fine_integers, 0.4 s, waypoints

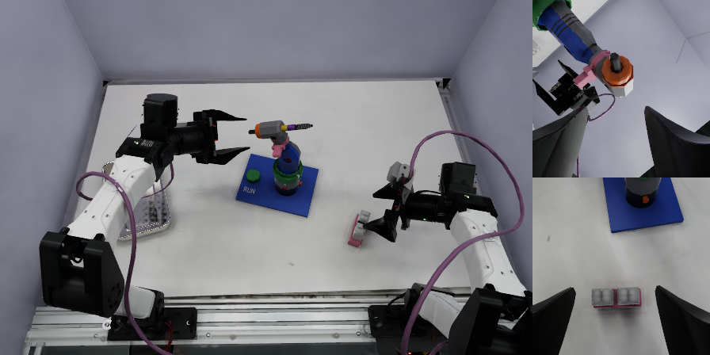R 226 -215 145, 36 83 -42, 91 -41 -3, 85. L 354 95 273, 46 -77 -45, 76 8 64, 60. Camera -155 47 969, 50 -1 -87, -1 -100 1
22624,-21471,14497,-18875,-11940,-11801,8512,35398,9491,27284,16194,12417,-1418,6044

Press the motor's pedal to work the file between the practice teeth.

22355,-20872,13881,-17141,-11352,-13287,8613,35409,9491,27300,16190,12409,-1410,6038
